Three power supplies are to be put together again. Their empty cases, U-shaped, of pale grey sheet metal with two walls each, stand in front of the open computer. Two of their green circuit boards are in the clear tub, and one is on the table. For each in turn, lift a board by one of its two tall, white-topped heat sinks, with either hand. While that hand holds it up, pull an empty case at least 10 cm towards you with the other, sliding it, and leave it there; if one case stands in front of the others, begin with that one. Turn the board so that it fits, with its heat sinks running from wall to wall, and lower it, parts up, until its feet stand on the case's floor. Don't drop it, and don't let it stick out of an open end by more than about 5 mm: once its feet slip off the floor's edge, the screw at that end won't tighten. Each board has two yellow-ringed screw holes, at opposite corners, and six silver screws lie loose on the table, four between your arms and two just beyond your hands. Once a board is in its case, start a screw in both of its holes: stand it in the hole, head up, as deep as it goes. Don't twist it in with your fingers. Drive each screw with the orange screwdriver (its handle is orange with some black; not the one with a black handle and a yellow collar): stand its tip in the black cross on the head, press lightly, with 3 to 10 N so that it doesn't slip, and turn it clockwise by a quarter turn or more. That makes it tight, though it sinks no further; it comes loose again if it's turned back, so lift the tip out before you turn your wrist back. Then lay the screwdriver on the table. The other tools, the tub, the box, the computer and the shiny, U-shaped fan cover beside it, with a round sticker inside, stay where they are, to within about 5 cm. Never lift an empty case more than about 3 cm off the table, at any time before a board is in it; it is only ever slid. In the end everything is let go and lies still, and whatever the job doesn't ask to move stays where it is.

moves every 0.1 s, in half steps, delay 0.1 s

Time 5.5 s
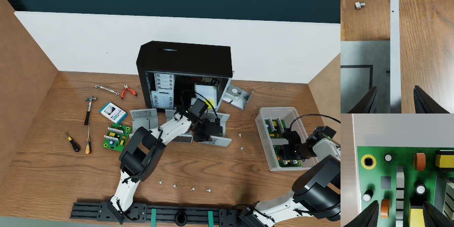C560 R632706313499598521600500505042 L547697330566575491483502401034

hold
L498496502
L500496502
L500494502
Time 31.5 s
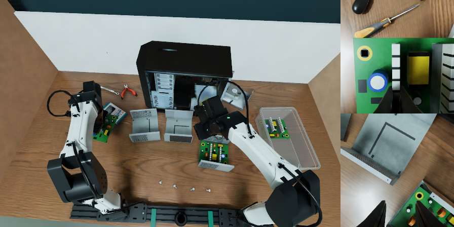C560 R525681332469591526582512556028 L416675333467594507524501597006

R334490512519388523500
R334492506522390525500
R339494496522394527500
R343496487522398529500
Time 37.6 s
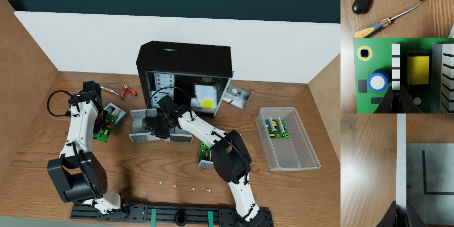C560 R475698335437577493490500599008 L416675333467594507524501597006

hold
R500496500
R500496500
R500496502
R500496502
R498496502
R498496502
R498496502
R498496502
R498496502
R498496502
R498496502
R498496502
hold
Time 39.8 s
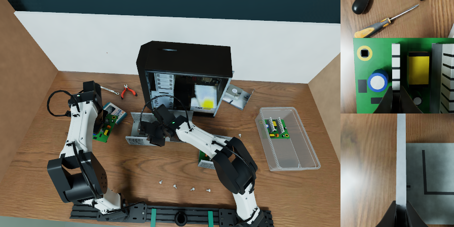C560 R470697325438578505509501600008 L416675333467594507524501597006

R470468440504530504500
R470468442506530504500
R469468444506530506500
R469468446506532506500
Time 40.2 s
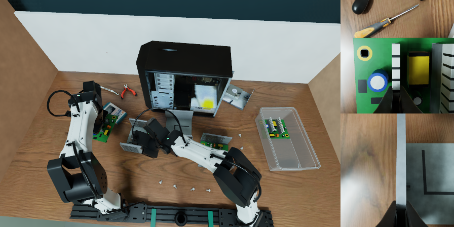C560 R464697314439579512521501598008 L416675333467594507524501597006

R469468448508532508500
R471468448508532508500
R469468448508530508500
R467474454508528508500
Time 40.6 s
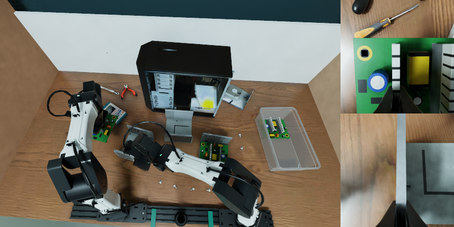C560 R458697303441578518532502595008 L416675333467594507524501597006

R466484460508524506500
R468476472508518508500
R465468484511512509500
R485486491508504504500
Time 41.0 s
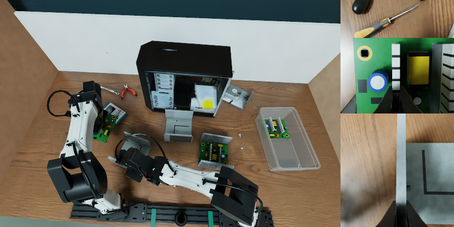C560 R453697295442578522538502592008 L416675333467594507524501597006

R500506492506500500500
R504506498508498500500
R504506500508500500500
R504506500508500500500
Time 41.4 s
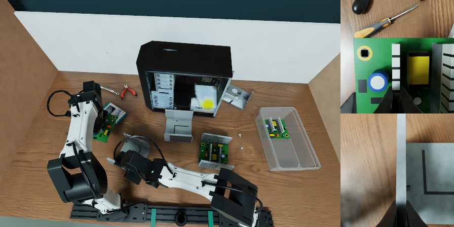C560 R453697294441578522538503592008 L416675333467594507524501597006

R504506500508500498500
R504506500508500498500
R504506500508500498500
R504504500506500500500
hold
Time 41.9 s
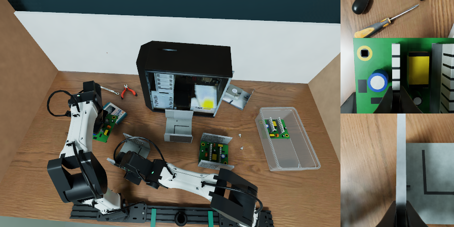C560 R453698294442578523538501593008 L416675333467594507524501597006

hold
hold
hold
hold
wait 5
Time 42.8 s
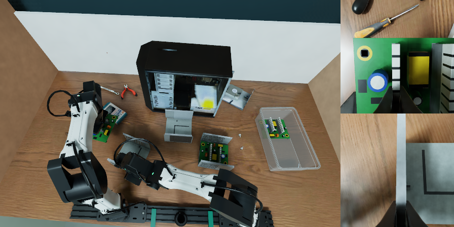C560 R453698294442578524538500593008 L416675333467594507524501597006

hold
R500498502502500500524 L510492499496514496500
R500498502500500500524 L520484499494528494500
R492456502502498506513 L535480490489550489500
R484416503503498512500 L547476483487568485500
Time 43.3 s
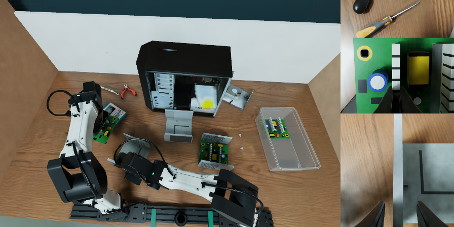C560 R454697294442578525538499592031 L417676331469595505533506594006

R495404512503498512500 L559468478493584482500
R499400524505500512500 L564458472497596480500
R542436528500502502500 L568460464501600482500
R578470531498504492500 L570470462501602482500
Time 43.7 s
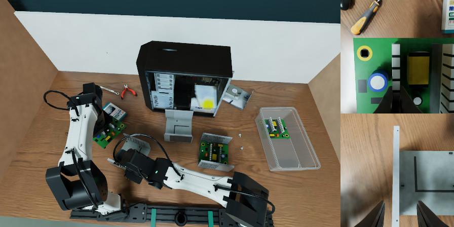C560 R457685296441576527539497592031 L424672327479597510568507573006

R611478540497508490500 L572480462505604484500
R631482540495510488500 L574486466507604486500
R637480546495514488500 L574488468511606487500
R635480546495516488500 L574488472515606487500
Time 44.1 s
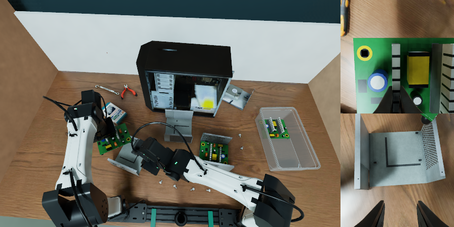C560 R479679304450580533548494588031 L432671321491598516594503534006

R635486542493518488500 L569490474517602487500
R635492540491518488500 L565490476519598489500
R634494538491520490500 L557496483521588489500
R634494538489522491500 L551500485521578491500
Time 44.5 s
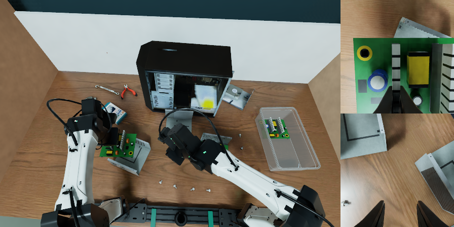C560 R505674313462584539561491579031 L439672316503597523599500488006

R631482542492524494500 L542508494519560491500
R625470549494526498500 L532514500519544491500
R625474547494528498500 L526518498513526489500
R625476545492530498500 L522518493507514488500
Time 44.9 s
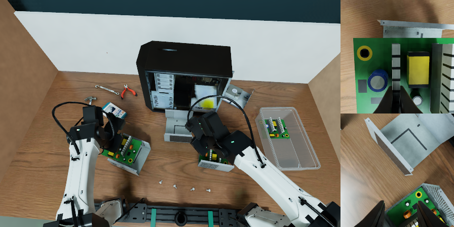C560 R532672320476587542575489565031 L442676315508596527594502466006

R625486549488530499500 L520506493505508488500
R625496553486532499500 L518496499507506488500
R627500555486532501500 L516488503509504487500
R627506555484532501500 L516486503509504487500
